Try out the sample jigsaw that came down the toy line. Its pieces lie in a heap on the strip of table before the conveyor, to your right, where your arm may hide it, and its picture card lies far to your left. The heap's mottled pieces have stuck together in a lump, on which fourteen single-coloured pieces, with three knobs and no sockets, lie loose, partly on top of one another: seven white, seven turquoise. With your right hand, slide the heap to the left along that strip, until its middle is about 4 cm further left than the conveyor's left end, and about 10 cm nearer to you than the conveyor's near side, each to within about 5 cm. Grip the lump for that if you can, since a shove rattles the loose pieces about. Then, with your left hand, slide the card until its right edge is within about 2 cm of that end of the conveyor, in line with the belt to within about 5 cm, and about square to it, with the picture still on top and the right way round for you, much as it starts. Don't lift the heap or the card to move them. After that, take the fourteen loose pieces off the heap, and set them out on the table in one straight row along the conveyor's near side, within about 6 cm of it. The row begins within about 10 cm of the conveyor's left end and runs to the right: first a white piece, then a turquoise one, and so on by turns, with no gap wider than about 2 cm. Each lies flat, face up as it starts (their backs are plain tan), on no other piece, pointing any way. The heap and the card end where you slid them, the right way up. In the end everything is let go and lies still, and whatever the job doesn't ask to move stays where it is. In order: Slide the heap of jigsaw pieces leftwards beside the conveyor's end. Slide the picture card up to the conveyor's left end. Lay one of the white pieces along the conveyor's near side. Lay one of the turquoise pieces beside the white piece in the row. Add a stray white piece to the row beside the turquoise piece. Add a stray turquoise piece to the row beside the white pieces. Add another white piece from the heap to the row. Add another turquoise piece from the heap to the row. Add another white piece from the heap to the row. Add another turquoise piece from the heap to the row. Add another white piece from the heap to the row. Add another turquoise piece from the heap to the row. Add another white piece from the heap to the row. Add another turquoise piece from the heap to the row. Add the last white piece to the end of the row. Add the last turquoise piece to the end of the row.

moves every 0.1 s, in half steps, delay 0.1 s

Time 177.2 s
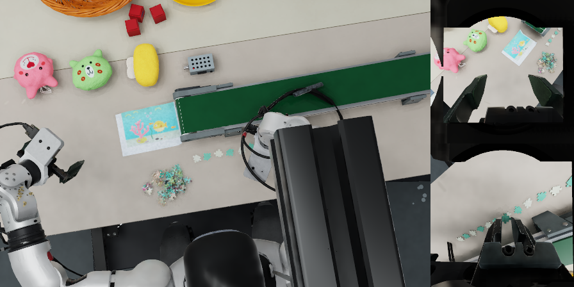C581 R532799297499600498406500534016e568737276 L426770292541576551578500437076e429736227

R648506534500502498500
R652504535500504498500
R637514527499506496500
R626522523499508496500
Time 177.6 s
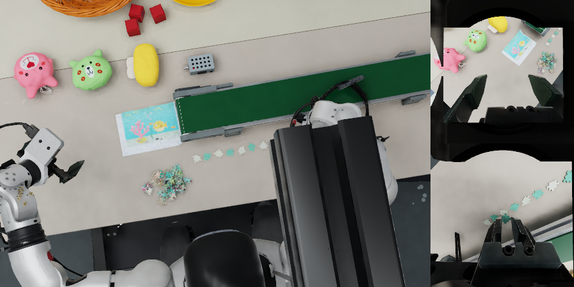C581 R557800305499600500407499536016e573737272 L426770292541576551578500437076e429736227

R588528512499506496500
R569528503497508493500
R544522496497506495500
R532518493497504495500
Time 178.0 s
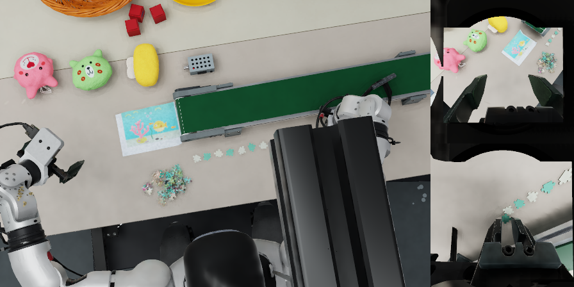C581 R569804308498600501408498538016e570741275 L426770292541576551578500437076e429736227

R527510490497504495500
R519508490495502495500
R515506489495502495500
R515506489495502493500
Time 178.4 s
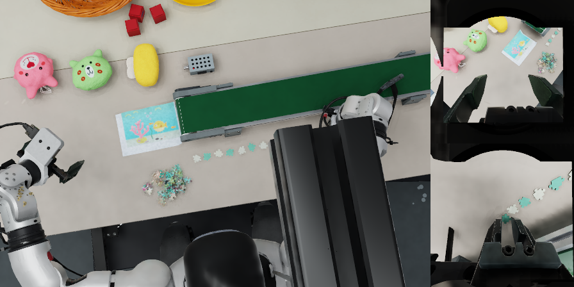C581 R571805309498600501408498539016e568743276 L426770292541576551578500437076e429736227

R514504491
R512504492
R510502494498502498514
R509502496498502498513
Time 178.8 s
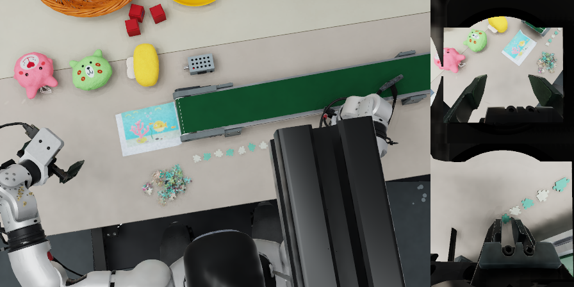C581 R572806308500600500408500539018e568743276 L426770292541576551578500437076e429736227

R507502497498500498507
R504500499
hold
hold
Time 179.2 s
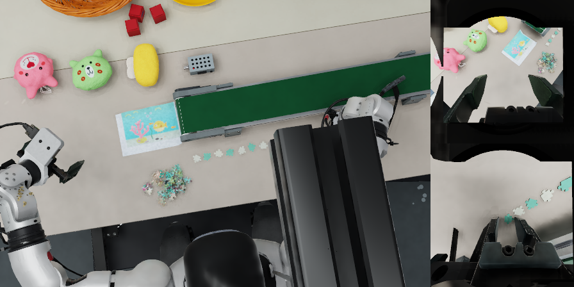C581 R573806307501600499408501540028e568743276 L426770292541576551578500437076e429736227

hold
hold
hold
hold
R498492500
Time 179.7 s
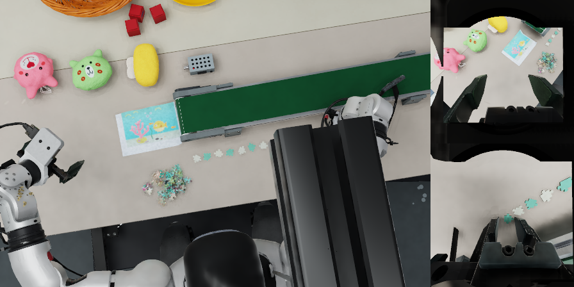C581 R573806307501600499408501540028e568743276 L426770292541576551578500437076e429736227

R498484500
R489462495496512509531
R481442492491524514531
R470434479485540521518
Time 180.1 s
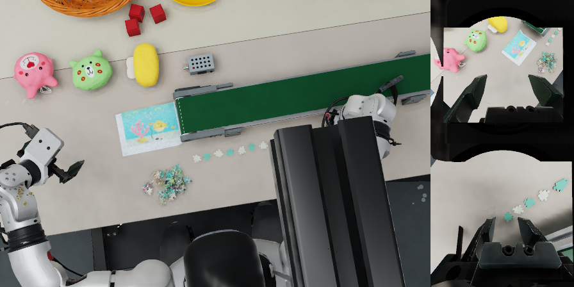C581 R573802307501600497410502542049e569741275 L426770292541576551578500437076e429736227

R460434470482550527500e543464463
R445440463474556531500
R437446461472554533500
R447450463470556532500
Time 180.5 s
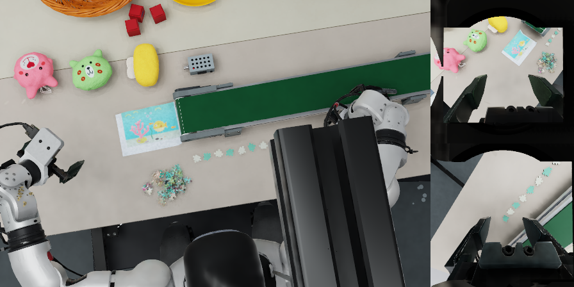C581 R568790302486598488425498567059e575735270 L426770292541576551578500437076e429736227

R454454467473556531500
R462468479476546525500
R473476486481536520500
R481486494489520514500
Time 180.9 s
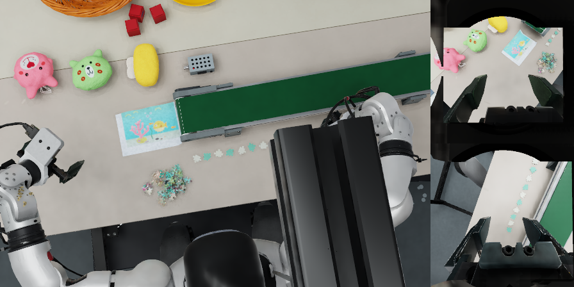C581 R562783298468593481449500586059e579731264 L426770292541576551578500437076e429736227

R490490498496510507500
R492496500
R494496501
R496496499
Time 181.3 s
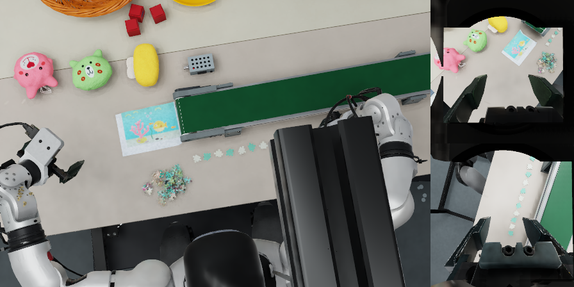C581 R561782297464591480454502589059e579731264 L426770292541576551578500437076e429736227

R498496500
R498496502
R495498503
hold
